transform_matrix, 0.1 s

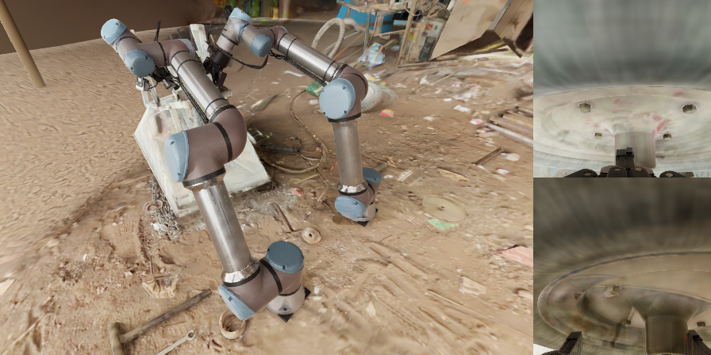R 653 35 535, 34 44 -83, 94 -22 26, 88. L 723 134 547, 19 -65 -74, -86 25 -45, 1. Camera -299 685 874, 55 -59 -59, -74 -68 -1
right matrix: 0.067 0.939 0.337 0.653 0.872 -0.219 0.438 0.035 0.485 0.264 -0.834 0.535; gripper: 0.088
left matrix: -0.478 -0.857 0.193 0.723 -0.717 0.254 -0.649 0.134 0.507 -0.449 -0.736 0.547; gripper: 0.001

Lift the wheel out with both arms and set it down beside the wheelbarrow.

right matrix: 0.058 0.939 0.339 0.653 0.869 -0.214 0.446 0.038 0.491 0.269 -0.828 0.541
left matrix: -0.484 -0.855 0.188 0.721 -0.708 0.257 -0.658 0.129 0.514 -0.451 -0.730 0.551; gripper: 0.000
